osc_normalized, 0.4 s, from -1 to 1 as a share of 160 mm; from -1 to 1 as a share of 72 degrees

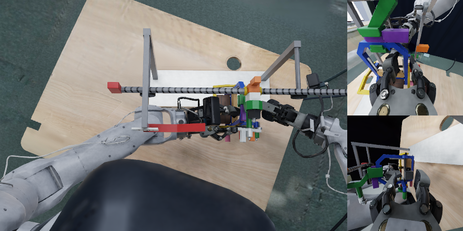R 441 -155 186, 13 92 -36, 18 -38 -91, 47. L 378 -111 200, 43 -90 -2, -90 -43 -1, 25. Camera 193 9 1092, 15 6 -99, 37 -93 0

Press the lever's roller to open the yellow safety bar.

[-0.002, 0.002, -0.003, -0.003, 0.000, 0.000, 0.21, 0.000, 0.000, 0.000, 0.000, 0.000, 0.000, 0.57]
